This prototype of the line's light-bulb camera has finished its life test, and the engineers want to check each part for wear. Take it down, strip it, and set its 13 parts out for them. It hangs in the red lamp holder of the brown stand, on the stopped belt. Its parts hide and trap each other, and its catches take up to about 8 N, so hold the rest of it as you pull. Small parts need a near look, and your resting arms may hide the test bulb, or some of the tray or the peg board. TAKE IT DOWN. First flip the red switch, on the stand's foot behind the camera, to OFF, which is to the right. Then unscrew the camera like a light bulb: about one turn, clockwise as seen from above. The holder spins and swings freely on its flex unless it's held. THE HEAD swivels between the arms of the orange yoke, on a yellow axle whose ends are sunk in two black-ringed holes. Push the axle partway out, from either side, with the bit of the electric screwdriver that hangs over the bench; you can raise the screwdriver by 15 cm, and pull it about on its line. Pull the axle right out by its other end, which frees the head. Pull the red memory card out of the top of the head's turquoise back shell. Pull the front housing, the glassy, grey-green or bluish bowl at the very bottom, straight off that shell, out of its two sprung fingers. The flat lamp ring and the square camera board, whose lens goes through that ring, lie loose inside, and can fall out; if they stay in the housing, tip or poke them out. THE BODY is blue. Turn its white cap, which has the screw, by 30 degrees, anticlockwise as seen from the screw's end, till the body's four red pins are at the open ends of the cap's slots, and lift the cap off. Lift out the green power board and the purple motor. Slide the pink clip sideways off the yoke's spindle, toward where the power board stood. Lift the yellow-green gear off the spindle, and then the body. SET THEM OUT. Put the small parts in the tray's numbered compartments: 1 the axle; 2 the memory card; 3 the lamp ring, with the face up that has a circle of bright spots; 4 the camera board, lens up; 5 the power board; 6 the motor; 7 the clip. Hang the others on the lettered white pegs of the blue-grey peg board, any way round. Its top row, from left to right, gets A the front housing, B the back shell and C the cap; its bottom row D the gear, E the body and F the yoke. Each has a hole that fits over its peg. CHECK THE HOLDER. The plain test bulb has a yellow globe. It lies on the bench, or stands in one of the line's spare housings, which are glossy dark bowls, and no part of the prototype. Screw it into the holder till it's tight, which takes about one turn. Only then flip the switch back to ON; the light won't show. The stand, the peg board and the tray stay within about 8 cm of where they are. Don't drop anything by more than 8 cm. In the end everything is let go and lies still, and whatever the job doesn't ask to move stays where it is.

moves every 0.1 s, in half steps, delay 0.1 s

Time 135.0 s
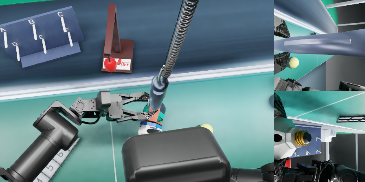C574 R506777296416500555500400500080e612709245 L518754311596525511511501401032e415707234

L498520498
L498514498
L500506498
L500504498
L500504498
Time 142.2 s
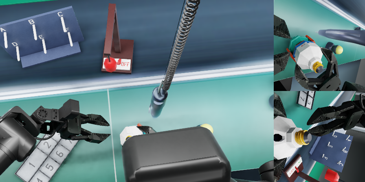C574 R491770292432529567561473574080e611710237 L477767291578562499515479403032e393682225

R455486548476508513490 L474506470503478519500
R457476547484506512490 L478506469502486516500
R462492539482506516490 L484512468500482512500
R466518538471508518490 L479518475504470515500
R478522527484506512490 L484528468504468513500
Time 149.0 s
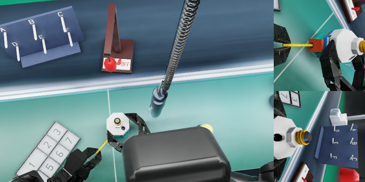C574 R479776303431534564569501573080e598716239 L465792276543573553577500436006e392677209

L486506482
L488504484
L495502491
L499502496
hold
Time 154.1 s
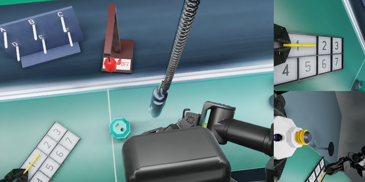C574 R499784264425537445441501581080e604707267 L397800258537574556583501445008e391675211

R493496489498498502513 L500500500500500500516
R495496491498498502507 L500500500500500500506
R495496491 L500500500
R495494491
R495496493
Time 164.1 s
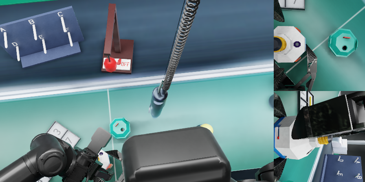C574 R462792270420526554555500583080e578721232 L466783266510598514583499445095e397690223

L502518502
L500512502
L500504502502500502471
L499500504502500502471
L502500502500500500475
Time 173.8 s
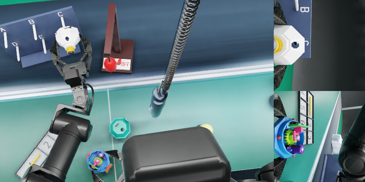C574 R462792270420526554555500583080e578721232 L437749377474494596597498526080e439718240

L494504511
L495502509e493494519
L496502512e491494519
L498502514
L497502510
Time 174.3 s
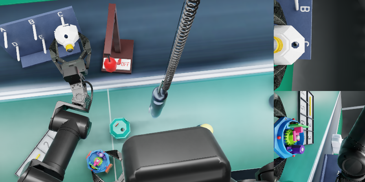C574 R462792270420526554555500583080e578721232 L436750379474494596597498526080e439718244

L499502510
L498504512
L496504512
L494502511
L494502511
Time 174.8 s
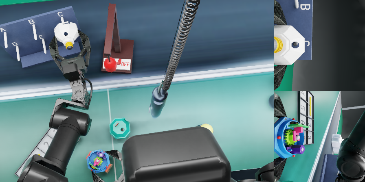C574 R462792270420526554555500583080e578721232 L436751382474494596597498526080e440717247

L497502510
L496502512e497492522
L494504513e499490524
L498500512
L499502510
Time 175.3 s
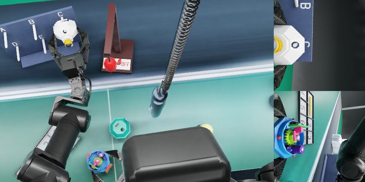C574 R462792270420526554555500583080e578721232 L434751385474494596597498526080e441716251

L498504512
L496504512
L494502511
L494502511
L497502510
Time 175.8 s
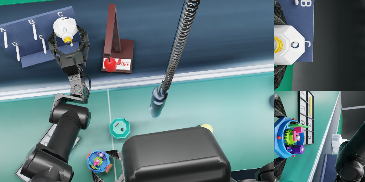C574 R462792270420526554555500583080e578721232 L434752388474494596597498526080e443715255

L496502512
L494502513
L494502511
L495500505
Le495494509
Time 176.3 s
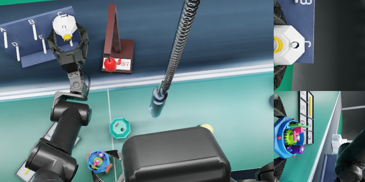C574 R462792270420526554555500583080e578721232 L433753390474494596597498526080e446713259

Le493496507
hold
hold
hold
hold
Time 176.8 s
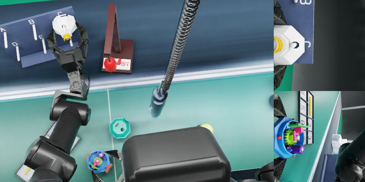C574 R462792270420526554555500583080e578721232 L433753390474494596597498526080e445713260

hold
hold
hold
hold
L500500500500500500516
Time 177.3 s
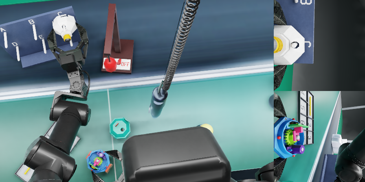C574 R462792270420526554555500583080e578721232 L433753390474494596597498526080e445713260

L500500500500500500516
L500500500500500500513
L500502500500500500507
hold
hold
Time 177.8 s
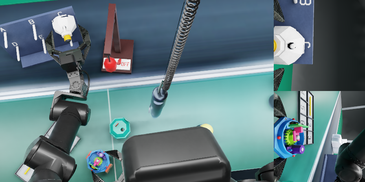C574 R462792270420526554555500583080e578721232 L432753390474494596597498526095e445713260

hold
hold
L509494477
L514488456
L518492442
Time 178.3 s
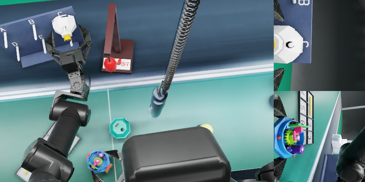C574 R462792270420526554555500583080e578721232 L433751388473493596596498526095e442713256

L522494441
L524500445489510509500
L526506447479518517500
L525508439479522521490
L533514434479522519490
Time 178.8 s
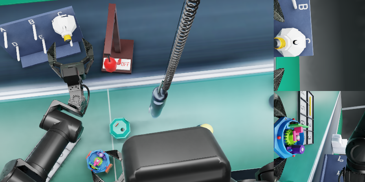C574 R462792270420526554555500583080e578721232 L439750375482500598598508518095e425713240

L534524430479520519484
L534522432481520518488
L525518449486514512492
L523518449486514512489e472480466
L527520439484516514491e469474463
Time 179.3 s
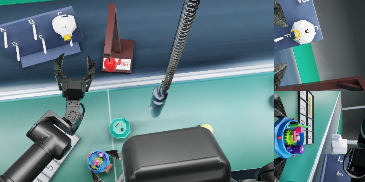C574 R462792270420526554555500583080e578721232 L446754360497515599597524499077e411704230

L518518444486512512493
L520518444486514510489
L523522437484518512491
L520520440484516512493
L519518438484514510489
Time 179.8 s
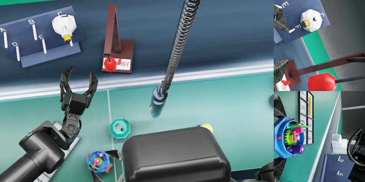C574 R462792270420526554555500583080e578721232 L452759346508528596592534482063e402696224

L522518430482516510491
L519520434484516510494
L517518434485516508500
L514518427481518507500
L512516427481516505500
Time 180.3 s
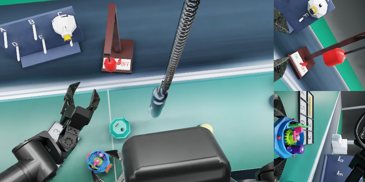C574 R462792270420526554555500583080e578721232 L457763330518542589586537465055e395686220

L510514429483514504500e478458485
L511516423481516503500e480456485
L507516422481514503500
L502510454490508503500
L503508452488508500500
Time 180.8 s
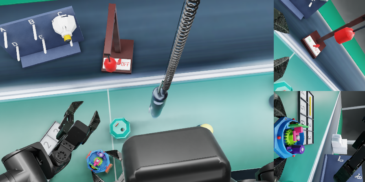C574 R462792270420526554555500583080e578721232 L459766313527555579579534449055e390675218

L503510436484510500500
L503512424482512499500
L503508452488506500500
L501508452490504499500
L501508436486506496500
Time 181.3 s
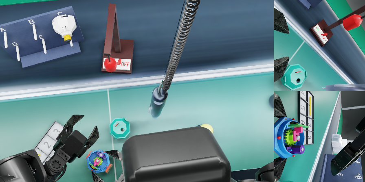C574 R462792270420526554555500583080e578721232 L460767300533563570575527440055e387666219

L497514419482506496500
L499506451490504497500
L499508449491502495500
L497510435489502492500
L493516418485502494500
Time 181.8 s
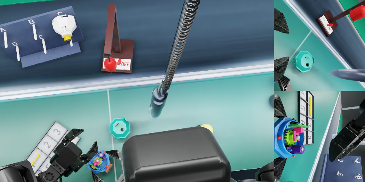C574 R462792270420526554555500583080e578721232 L460768286539568562574517435055e385658220

L495512451490500497500
L497512451493496493500
L498512439493494489500
L494518426491494491500
L493514449495496495500
